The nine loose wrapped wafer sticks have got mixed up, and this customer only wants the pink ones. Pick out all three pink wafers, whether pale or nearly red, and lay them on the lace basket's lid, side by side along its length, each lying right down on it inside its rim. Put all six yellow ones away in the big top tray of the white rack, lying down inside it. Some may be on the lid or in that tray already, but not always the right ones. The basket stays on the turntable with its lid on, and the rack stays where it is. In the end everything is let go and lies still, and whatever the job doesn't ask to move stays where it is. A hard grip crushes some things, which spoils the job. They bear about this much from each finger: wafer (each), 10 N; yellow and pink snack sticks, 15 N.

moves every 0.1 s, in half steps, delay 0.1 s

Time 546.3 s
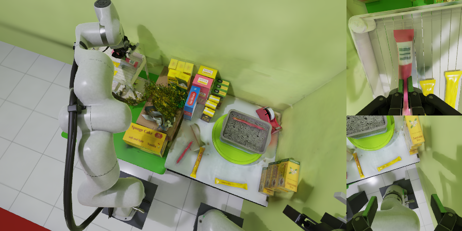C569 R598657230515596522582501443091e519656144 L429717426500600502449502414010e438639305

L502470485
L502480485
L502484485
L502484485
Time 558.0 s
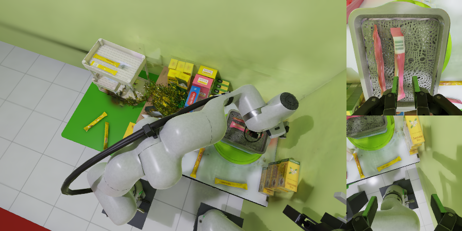C569 R598657230515596522582501443091e519656144 L598725318501600500463501407032e487638278

L471520402499492504507
L474532404501492502500
L477534407502492499500
L478536411503490497500
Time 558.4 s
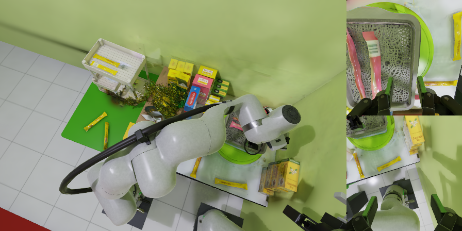C569 R598657230515596522582501443091e519656144 L595726305498600499464498407044e484633273

L476536411503490497500
L476540413503490495500
L479542415503492495500
L480548420503492495500
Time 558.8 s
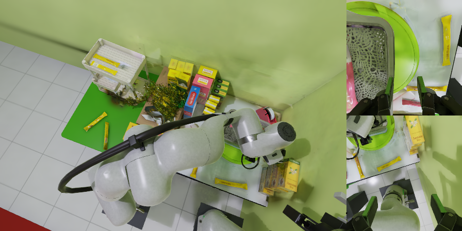C569 R598657230515596522582501443091e519656144 L591733292498600499468499405044e481630268

L483550422503492497500
L486556425501490498500
L488558427503492495500
L492562432503492495500
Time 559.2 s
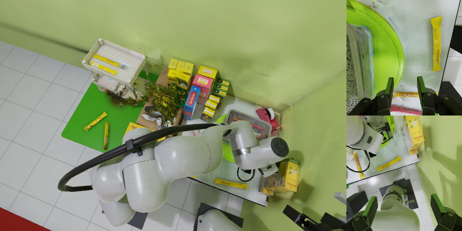C569 R598657230515596522582501443091e519656144 L588741281497600499471498404044e480629265

L492564434503492495500
L493566438503492495500
L498570438505494496500
L500574440505494496500
